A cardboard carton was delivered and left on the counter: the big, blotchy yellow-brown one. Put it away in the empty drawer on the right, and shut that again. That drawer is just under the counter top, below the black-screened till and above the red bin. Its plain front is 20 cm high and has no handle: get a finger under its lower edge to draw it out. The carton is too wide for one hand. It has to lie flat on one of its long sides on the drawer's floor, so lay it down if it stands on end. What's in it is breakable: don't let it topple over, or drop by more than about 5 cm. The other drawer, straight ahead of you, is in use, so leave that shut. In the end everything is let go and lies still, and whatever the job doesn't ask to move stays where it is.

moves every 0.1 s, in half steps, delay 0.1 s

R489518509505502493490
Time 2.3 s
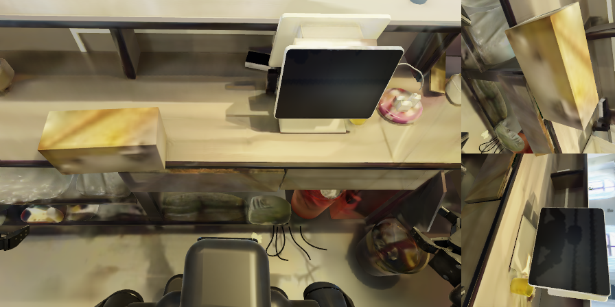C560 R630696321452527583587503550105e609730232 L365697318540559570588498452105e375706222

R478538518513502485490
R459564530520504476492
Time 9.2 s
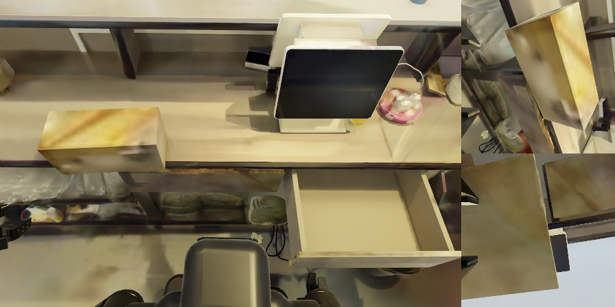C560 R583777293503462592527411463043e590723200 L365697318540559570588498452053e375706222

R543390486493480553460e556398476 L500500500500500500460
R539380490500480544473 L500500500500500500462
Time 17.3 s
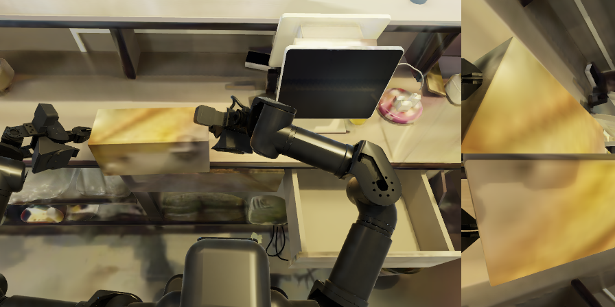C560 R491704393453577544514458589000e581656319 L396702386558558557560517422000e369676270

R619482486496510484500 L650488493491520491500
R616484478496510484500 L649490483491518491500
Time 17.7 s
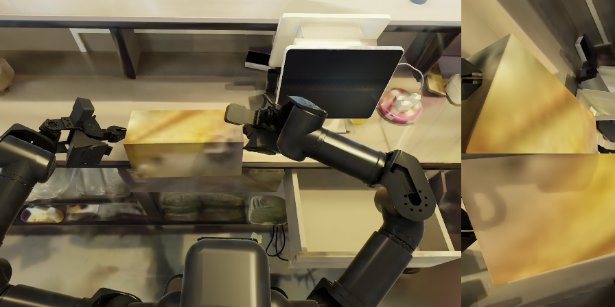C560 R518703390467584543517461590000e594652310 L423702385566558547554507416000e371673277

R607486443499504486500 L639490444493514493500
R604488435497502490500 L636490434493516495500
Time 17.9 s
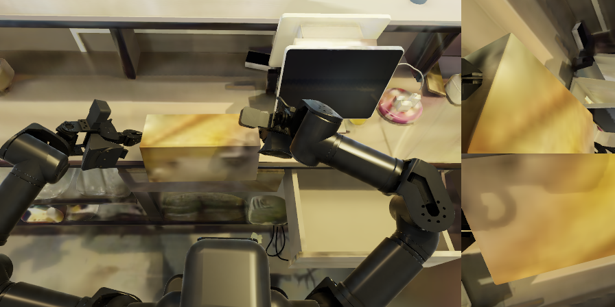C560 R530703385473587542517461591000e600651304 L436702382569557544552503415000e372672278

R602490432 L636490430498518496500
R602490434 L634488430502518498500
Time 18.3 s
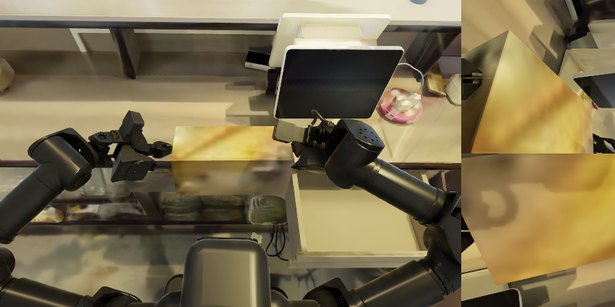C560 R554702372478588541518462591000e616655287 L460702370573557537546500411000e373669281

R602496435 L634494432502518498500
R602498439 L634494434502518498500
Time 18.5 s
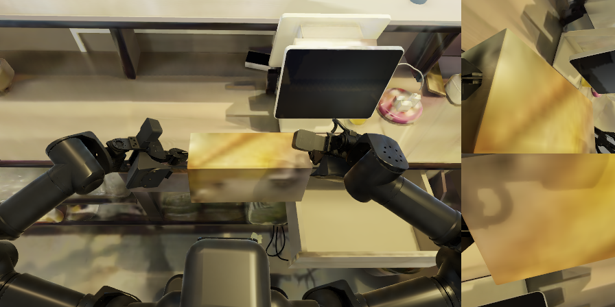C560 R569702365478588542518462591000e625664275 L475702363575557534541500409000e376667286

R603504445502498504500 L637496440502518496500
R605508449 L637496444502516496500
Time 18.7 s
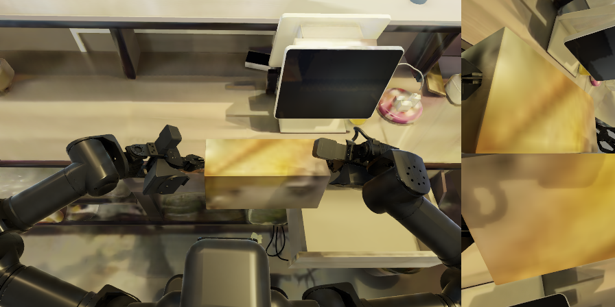C560 R582702360478588542519461590000e629674265 L488702358576557531537500407000e380665291

R606514451501496506500 L637498446500516496500
R608516457501498506500 L639498448502516496500
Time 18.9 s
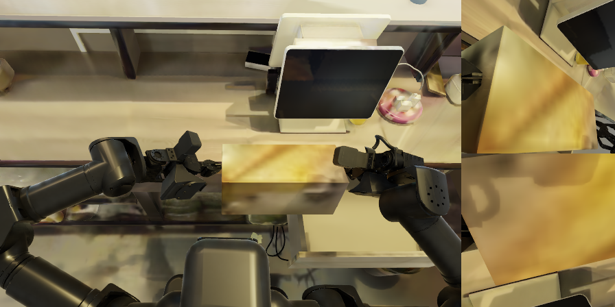C560 R591703356478588542519461590000e630682259 L497703355577557529535500406000e384663296

R608516459 L640498450501516494500
R608516457 L640496452501516494500
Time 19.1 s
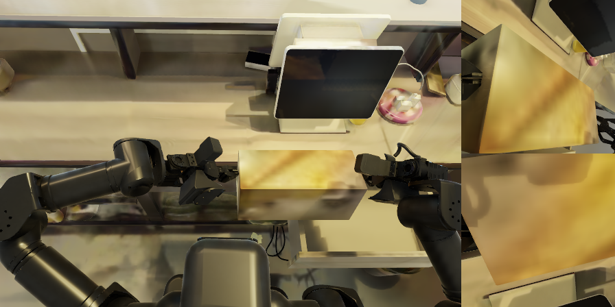C560 R607705351478587543520461590000e630692251 L513705350578557525530500405000e393661305

R608514457499496506500 L640494454501514494500
R608514459499496506500 L638492454501514494500
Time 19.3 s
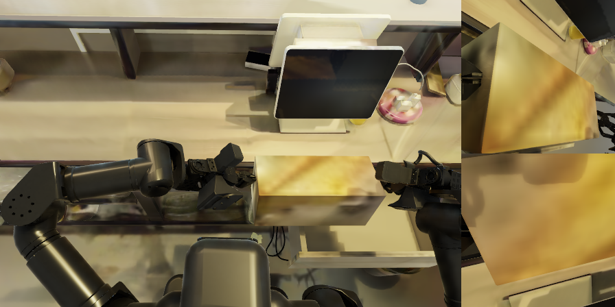C560 R617706348477587543520461590000e629695248 L523707347579557523527501404000e400660310

R609514461501498506500 L638490454501514492500
R609514461e500492482 L638488456501514492500
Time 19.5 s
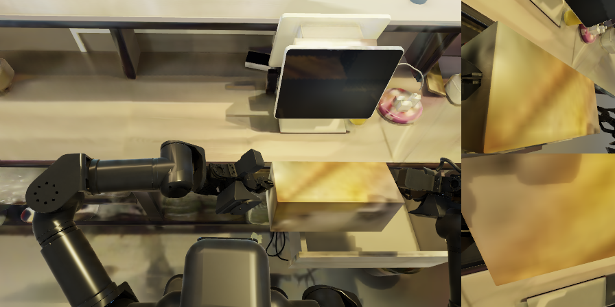C560 R629708344476587543521462590000e628697245 L536708344580557520523501403000e410660316

R601522466501496506500e503482490 L633496459501512492500
R596528470499496506500 L625502465501510492500
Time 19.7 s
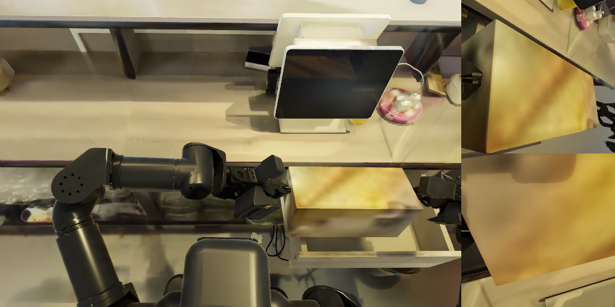C560 R642710340476587543521461590000e628697243 L549710340581556516519501402000e421660320

R580538478499496506500 L610514473499506492500
R567548485501496506500 L598524478501504492500
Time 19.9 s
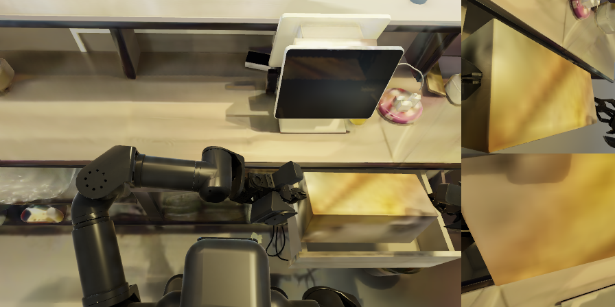C560 R653714336475587543522462590000e629695244 L560712337582556514517500401000e431662323

R546564493500496504500 L577544484501504494500
R528574499 L559558486
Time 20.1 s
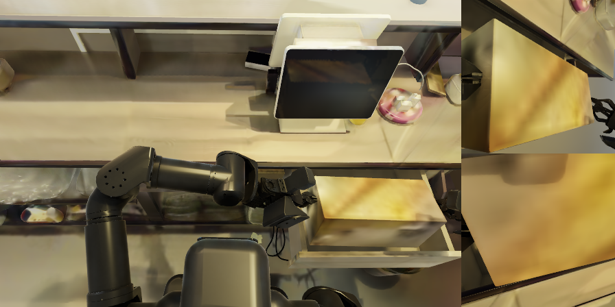C560 R661720334475587543523463590000e629694246 L568717336582555514516501401000e439665325

R508584503500494504500 L539570490
R496590504500494504500e503492510 L527576489
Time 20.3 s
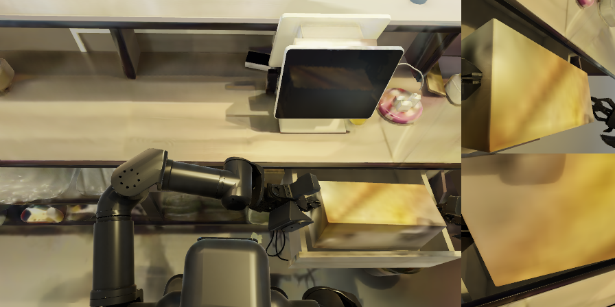C560 R665731334474587543523462590000e629694247 L572728335582555514516501401000e444671326

R488588503500494504500e501492508 L519574488e513578507
R486588499498494502500 L517572488e508582503
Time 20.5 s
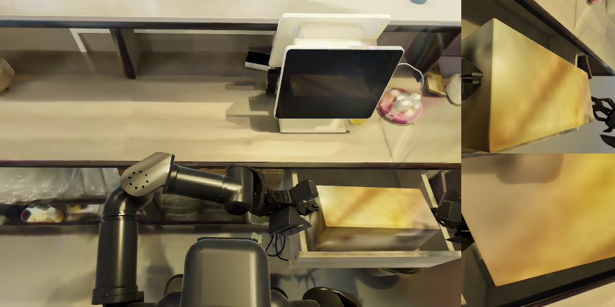C560 R666738334474586544523462589000e629694248 L572735336582555514516502401000e445677327

R484576502 L517558488497502494500
R484564504 L515546488497502494500
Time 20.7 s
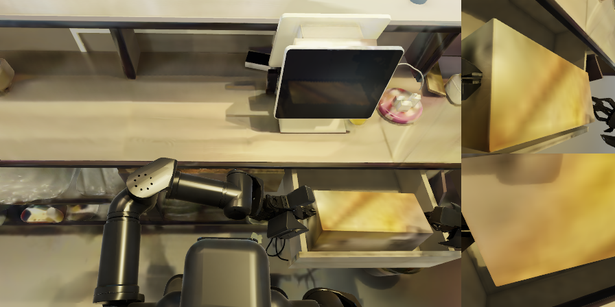C560 R666747334474586543523462590000e629694249 L572744335582555514516501401000e445684327

R484546506 L515530488499502494500
R484536504 L517520488499502494500e506544495
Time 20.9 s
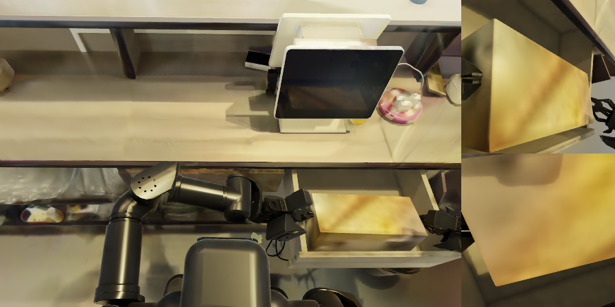C560 R666753334474587543523463590000e629693251 L572750335582555514516501401000e446689327

R484524506 L517508490499502494500e502542496
R482524500498494502500 L517500490497502492500
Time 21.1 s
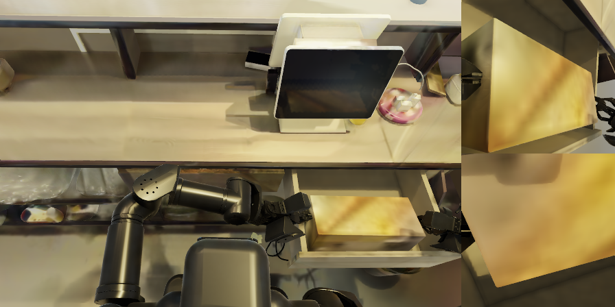C560 R666756335474586544523462589000e630693252 L572754335582556514516501401000e446692327

R486520499498494502500 L509490491499502494500
R492516501500494502500 L501488490
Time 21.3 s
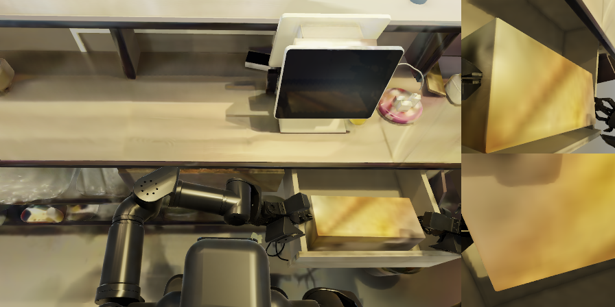C560 R666757335474586544524462589000e630692254 L573755335583555514516501401000e446695326

R492510499498494502500 L499488488
R494504499 L497488490e488518497
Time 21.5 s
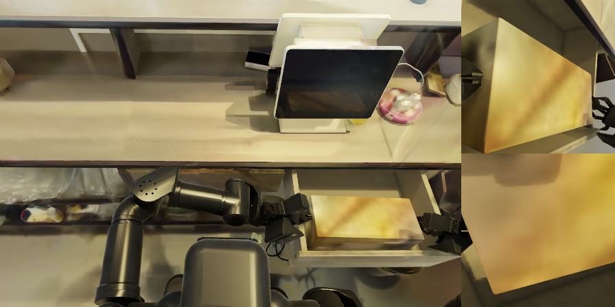C560 R666759334473586543523462590000e630691256 L572754335583554514516501401000e445695326

R496500502 L495490494e486520497
R498498504 L498490496
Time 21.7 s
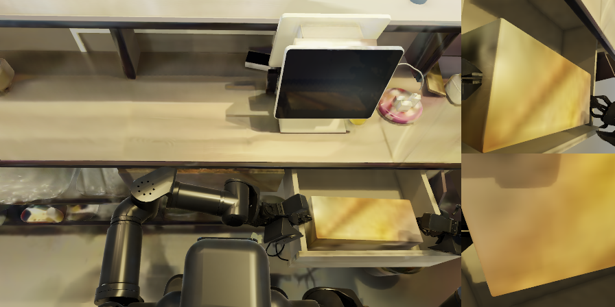C560 R666759334472586542522463590000e630690257 L572754334583554513515501401000e444696326

R498498504 L496492496
R500498504 L494494499
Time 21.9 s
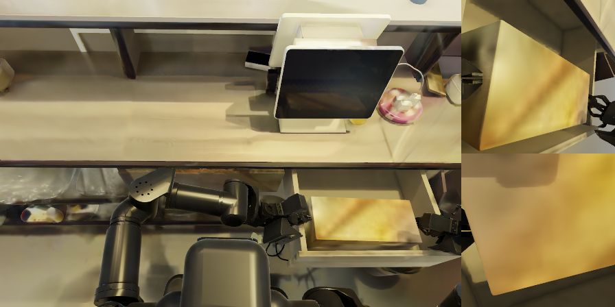C560 R666759334472586542522463590000e630690258 L571753334583554513515500401000e443697326

R502498502 L492496499
R508500501 L490496499e486514497
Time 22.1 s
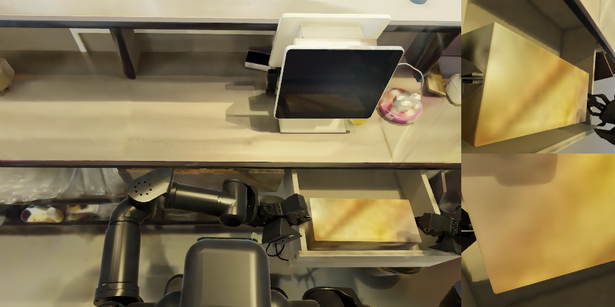C560 R666759335472586542521463590000e630689260 L570753334584553513515500401000e442698326

R506502499 L492498501e490514497
R504504496
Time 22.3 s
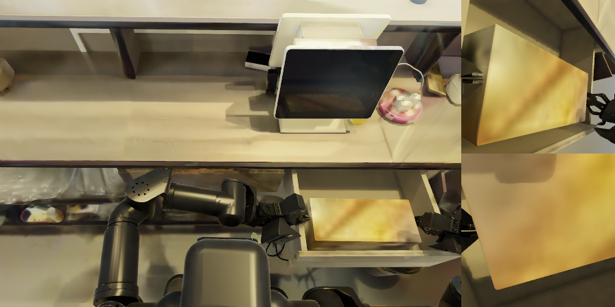C560 R666759335472586543522462590000e630688261 L570753334584553513515501401000e441698326

R502504496e499508492
R502504496e501512488
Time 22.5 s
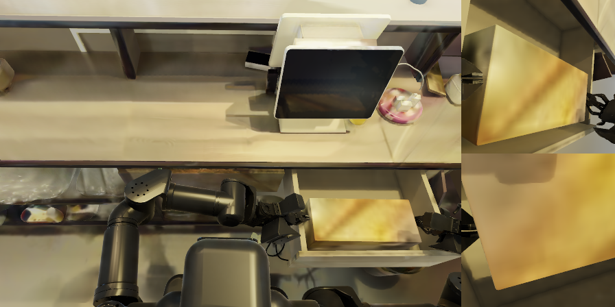C560 R666758335472586543521462590000e630687262 L570752334584553513515500401000e440699326

R502506496e500514484
R501510492e502516480
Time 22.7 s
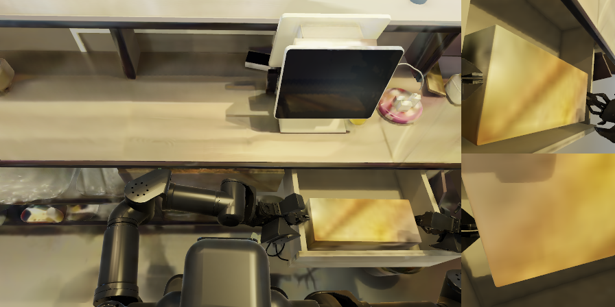C560 R666758335472586543521462590000e630687263 L570752334584553513515500401000e440699326

Re502514480
Re502512480
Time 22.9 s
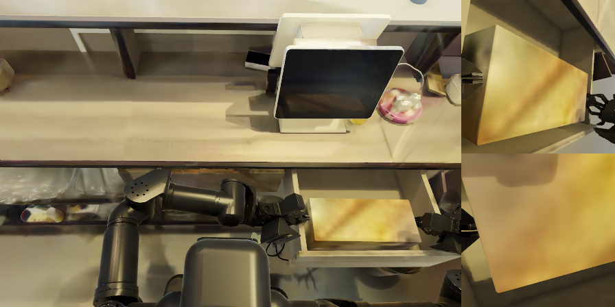C560 R667759335472586542521463590000e630687263 L570752334584553513515500401000e440699326

Re502512482
Re502510482
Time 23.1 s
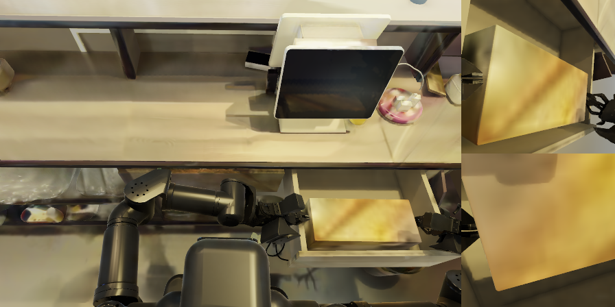C560 R667759335472586542521463590000e630687263 L569752334584553513515500401000e440699326

Re502510482
Re502510482
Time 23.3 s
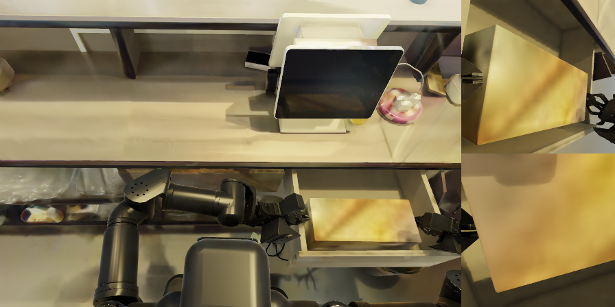C560 R666759335471586542521463590000e630687263 L569752334584553513515500401000e440699326

R503478494 L486488497
R503456490 L471476495
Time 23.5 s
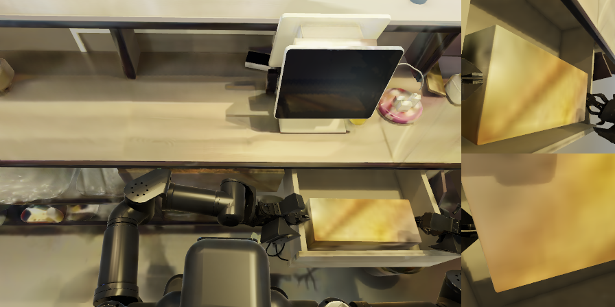C560 R666759334471586542521463591000e630687262 L569752334584553513515500401000e440699326

R501430486506500499500 L453462495
R496414482510498497500 L447448495500498498500
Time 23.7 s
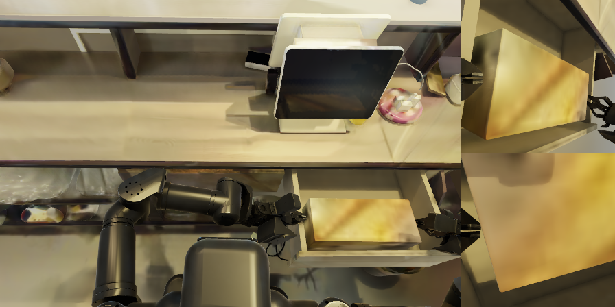C560 R667755332472587541521465591000e630685258 L565750333583554513515500401000e436697326

R488418463516496494500 L440436498500494500500
R477424448521494492500 L434430499502492500500
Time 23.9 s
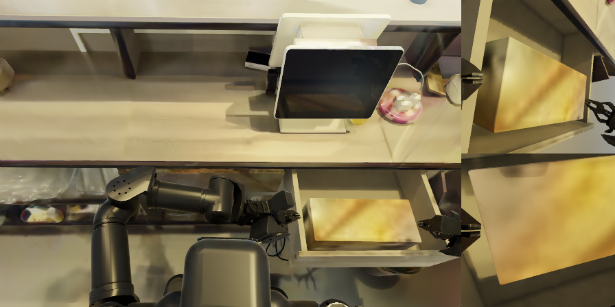C560 R666749328472586543521462590000e630683249 L558746333583554514517499401000e429694325

R470440423525492485500e474484364 L426422505502490500500e424466484
R465450411528490483500e460494359 L420422508500488502500e424464480
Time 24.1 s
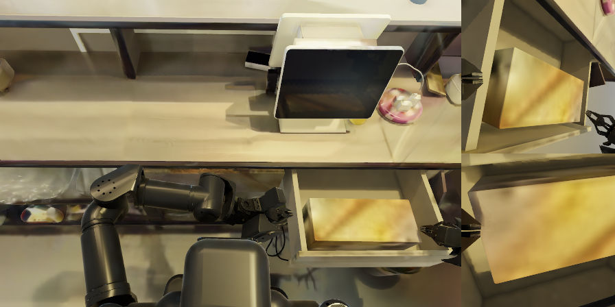C560 R663744321473583549518455587000e628681237 L550739333582555517521499402000e422690324

R461460409530490483500 L423420510502488500500
R465470409528492481500 L425422510502488500500
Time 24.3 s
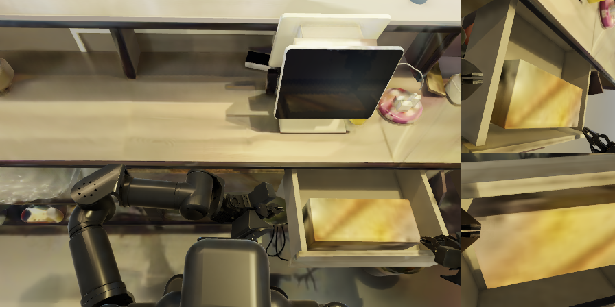C560 R657742310475577559512442581000e623683221 L539730335580556521526499404000e412686321

R471490414524492481500 L433430509502488502500
R476504420524492479500 L439434510502488502500
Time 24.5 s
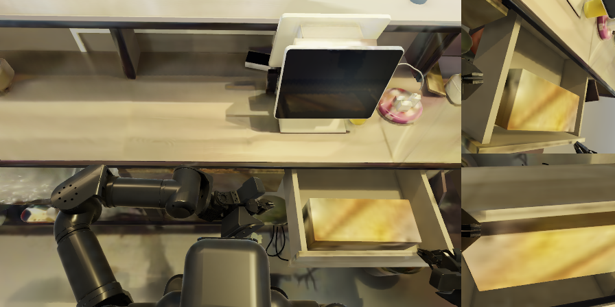C560 R653743303475573564509436576000e619686213 L533725336579557524530499405000e406683319

R486520441518494482500 L456450506502492500500
R498530456513498485500 L471464507502494500500
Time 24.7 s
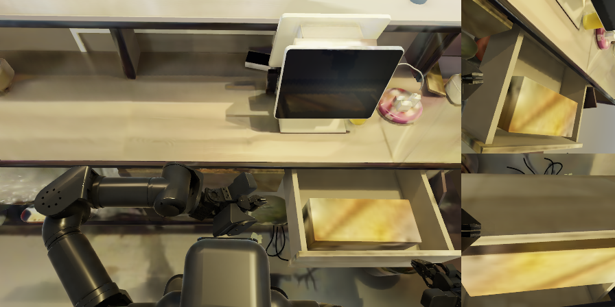C560 R647749295476567570503429570000e613693206 L526719337577557528534500406000e401679315

R508534477505500487500 L486482501
R517538488501502490500 L498488502
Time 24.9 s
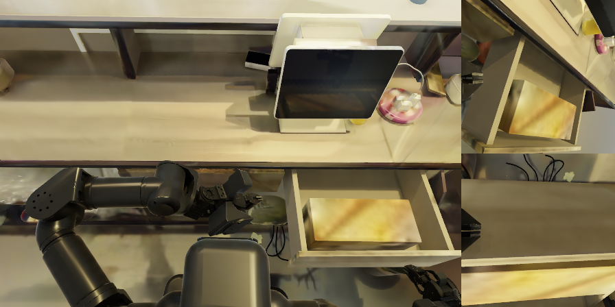C560 R645755294476566571502427568000e611697204 L524718337576558528535499406000e399678314

R525528491499502488500e494524503 L502494500
R529518487497504490500e494518501 L502494500
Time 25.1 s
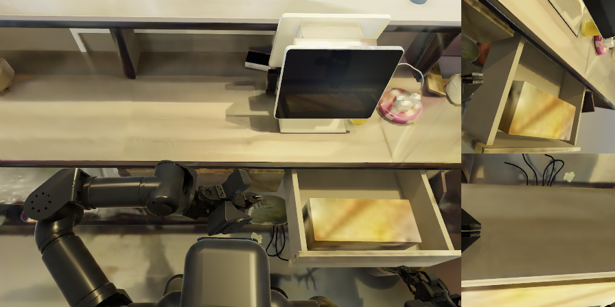C560 R644761295475565572501426567000e610702205 L524717337576558529535500406000e399677314

R533494485497506490500 L502494500
R536478478497504488500 L502494502
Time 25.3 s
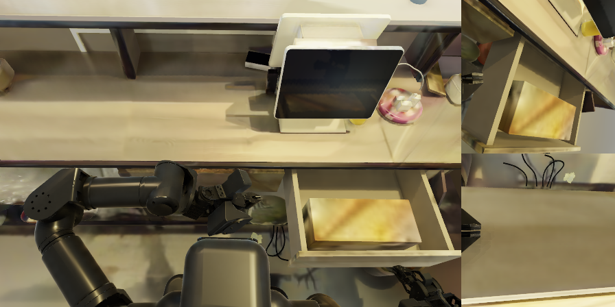C560 R643765296475565572501426567000e609706206 L524717337576558529535500406000e399677314

R538472474497504488500 L502496502
R540470474497504488500 L502496500
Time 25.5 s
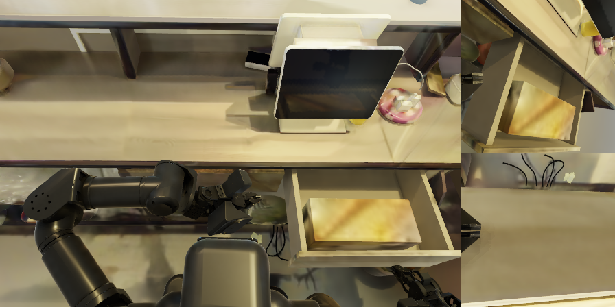C560 R643766297475565572501426567000e609707206 L524717337576558529535500406000e399677314

R540470474497504488500
R540470474497504488500
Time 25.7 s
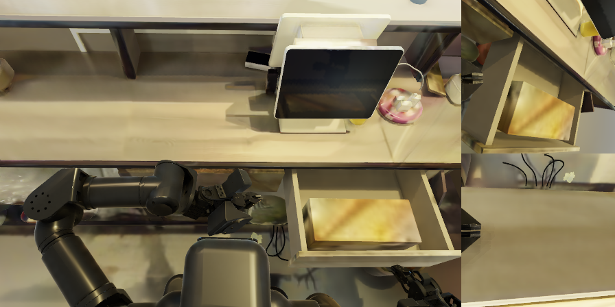C560 R643766296476565572501426567000e609707206 L524716337576558529536500407000e399677314

R528478481497504492500
R517486488
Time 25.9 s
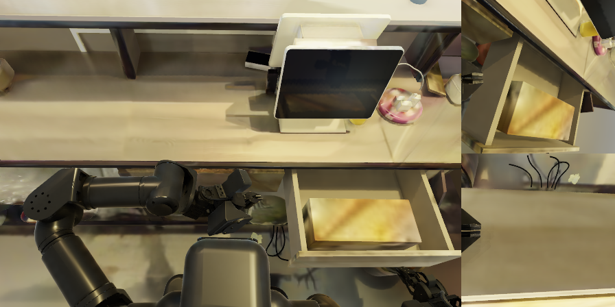C560 R646764295478566572499426567000e609705206 L524716337576558529536500407000e399677314

R509492493
R506496495
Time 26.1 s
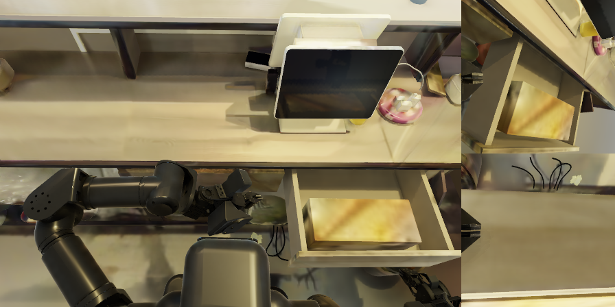C560 R647763294479566572499427568000e609704205 L524716337576558529536500407000e399677314

R504498498
hold
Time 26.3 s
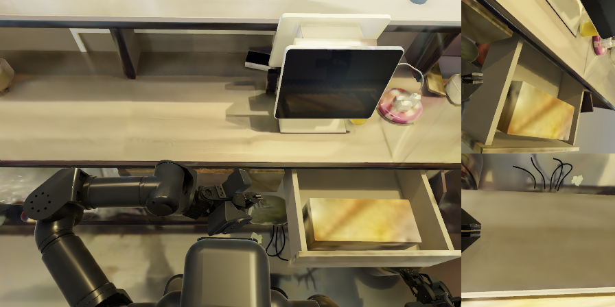C560 R647762293480567572499427568000e609704205 L524716337576558529536500407000e399677314

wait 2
R499500514
R501500526
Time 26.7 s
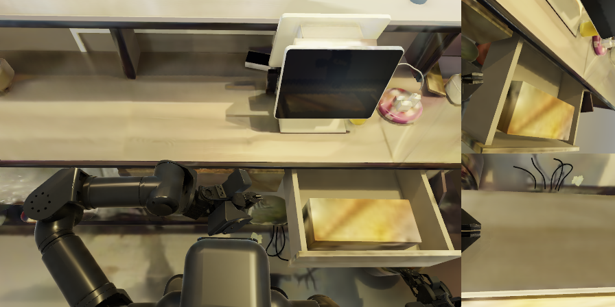C560 R648762294480567572499427568000e609704205 L524716337576558529535500407000e399677314

R495498535
R495498535
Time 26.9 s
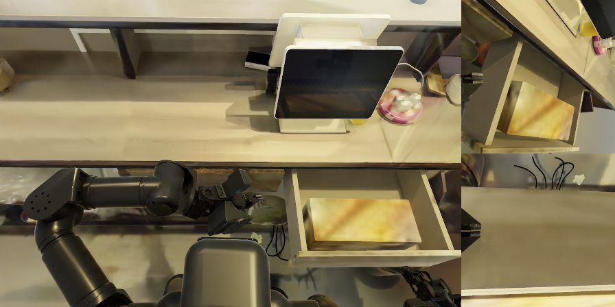C560 R648762296480567572499427568000e610704206 L524716337576558529535500407000e399677314

R495500531
R495500527
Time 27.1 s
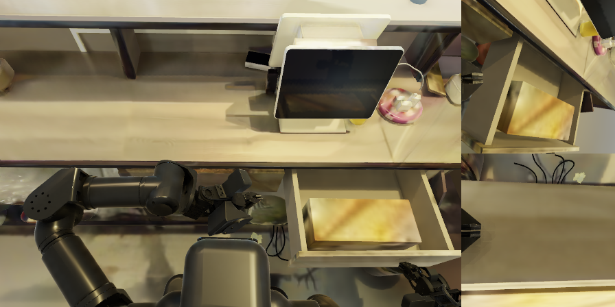C560 R648762299480567572499427568000e611704207 L524716337576558529535500407000e399677314

R493500527
R491498535
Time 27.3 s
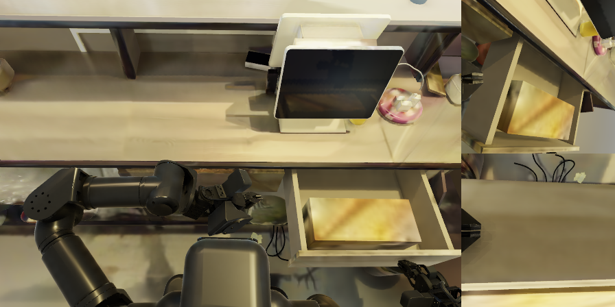C560 R648763301481567571499427569000e611704208 L524716337576558529535500407000e399677314

R487496548
R485496554
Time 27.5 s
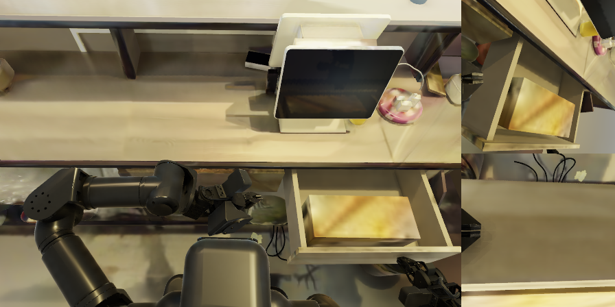C560 R648763304481568571500427569000e612704209 L524716337576558529535500407000e399677314

R483494566
R479494572
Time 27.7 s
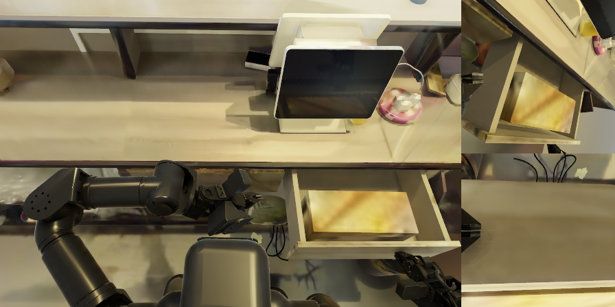C560 R647763309481568571500428569000e613705211 L524716337576558529535500407000e399677314

R476494583
R475494587
